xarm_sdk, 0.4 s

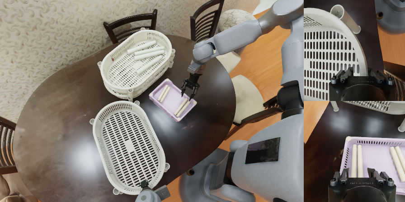R 355 -300 138, 2 45 -89, 95 -30 -12, 48. L 399 210 84, 14 -24 -96, -70 66 -26, 31. Camera 368 218 1107, 15 -40 -90, -93 -36 0
right.set_servo_cartesian([355.4, -299.9, 137.9, -172.1, -25.6, 69.2])
right.set_gripper_position(398)
left.set_servo_cartesian([398.7, 210.4, 83.6, -164.7, -4.2, -134.7])
left.set_gripper_position(255)

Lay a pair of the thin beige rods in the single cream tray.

right.set_servo_cartesian([356.9, -270.9, 90.4, -173.2, -26.0, 69.7])
right.set_gripper_position(406)
left.set_servo_cartesian([398.6, 210.2, 83.8, -165.2, -4.4, -134.7])
left.set_gripper_position(300)
